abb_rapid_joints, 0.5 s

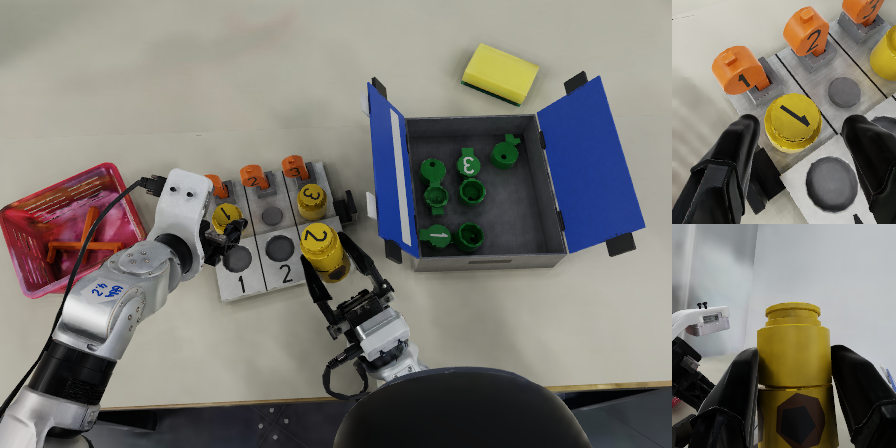R joints -24 -13 48 1 -2 -27 -26, 280 57 159, 74 48 47, 48 -87 13, 40. L joints -40 66 -21 -3 -69 48 0, 367 190 72, 70 -30 -65, -38 -92 1, 44. Camera 76 54 682, 41 -2 -91, -4 -100 0
T_ROB_R: MoveAbsJ [-23.8,-13.0,47.7,0.7,-2.3,-27.4,-26.0], vmax, fine, tool0;
T_ROB_R: g_MoveTo 40.5;
T_ROB_L: MoveAbsJ [-40.4,65.8,-20.6,-2.6,-68.6,48.0,-0.1], vmax, fine, tool0;
T_ROB_L: g_MoveTo 44.1;

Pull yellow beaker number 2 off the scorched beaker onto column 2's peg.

T_ROB_R: g_MoveTo 0.0;
T_ROB_L: MoveAbsJ [-38.2,80.5,-12.7,-12.9,-75.1,48.6,-20.9], vmax, fine, tool0;
T_ROB_L: g_MoveTo 44.4;
